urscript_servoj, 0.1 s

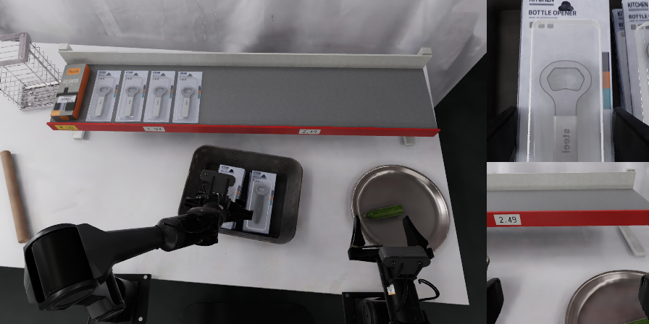R joints 1 2 0 1 15 0, 184 -282 179, 98 7 -20, 7 -100 1, 98. L joints -60 93 -43 45 32 -86, 239 74 63, 48 -7 -87, -14 -99 0, 67. Camera 1 -5 881, 40 4 -92, 7 -100 -1
servoj([0.0189, 0.0306, 0.0010, 0.0138, 0.2641, 0.0002]) # right
rq_move(0) # right
servoj([-1.0501, 1.6167, -0.7434, 0.7841, 0.5551, -1.5070]) # left
rq_move(80) # left

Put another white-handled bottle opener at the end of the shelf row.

servoj([-1.0533, 1.5843, -0.7659, 0.7304, 0.5971, -1.4445]) # left
rq_move(96) # left
